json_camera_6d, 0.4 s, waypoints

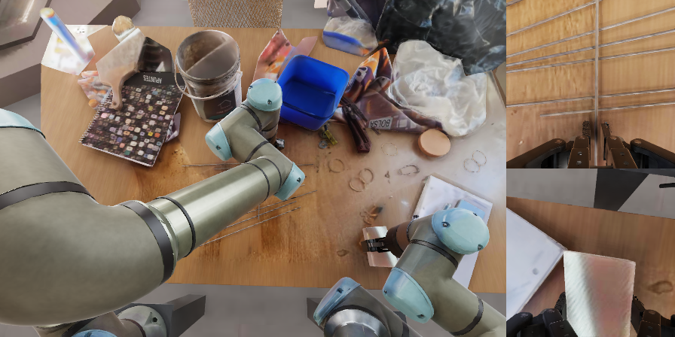R 346 214 718, 1 36 93, -100 8 -2, 65. L 29 -48 850, 1 36 93, -100 -5 3, 14. Camera 794, -1 -36 -93
{"right": {"position": [0.346, 0.214, 0.718], "rotation": [0.086, 0.928, -0.363, -0.996, 0.083, -0.023], "gripper": 0.065}, "left": {"position": [0.029, -0.048, 0.850], "rotation": [-0.058, 0.932, -0.359, -0.998, -0.051, 0.029], "gripper": 0.014}}

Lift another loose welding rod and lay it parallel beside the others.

{"right": {"position": [0.346, 0.214, 0.718], "rotation": [0.086, 0.928, -0.362, -0.996, 0.082, -0.025], "gripper": 0.048}, "left": {"position": [0.029, -0.046, 0.853], "rotation": [-0.058, 0.930, -0.362, -0.998, -0.051, 0.030], "gripper": 0.000}}
